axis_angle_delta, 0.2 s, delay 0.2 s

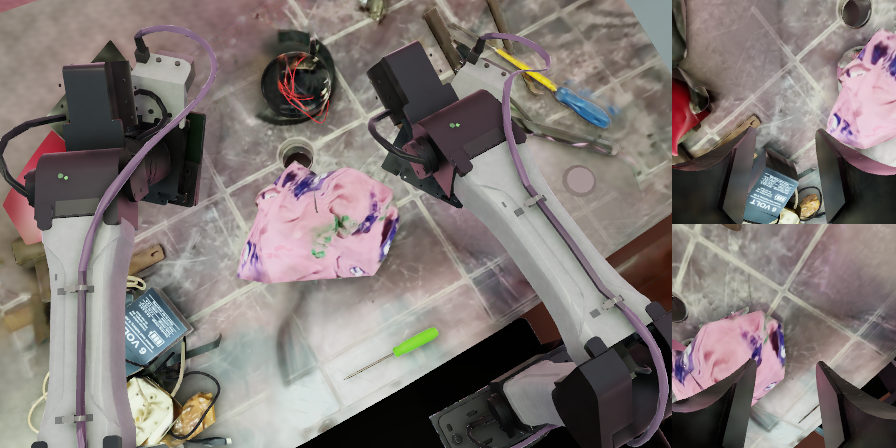R 301 -246 166, 24 -31 -92, -83 -56 -3, 49. L 432 29 192, 37 -34 -86, -64 -77 3, 49. Camera 106 -20 985, 22 -12 -97, -46 -89 0

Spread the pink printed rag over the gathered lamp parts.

right position: -0.9 0.0 0.7; rotation: -0.87 0.28 0.40 2.6; gripper: 5.0
left position: -0.3 1.5 -2.1; rotation: 0.63 0.44 0.63 7.9; gripper: 5.0
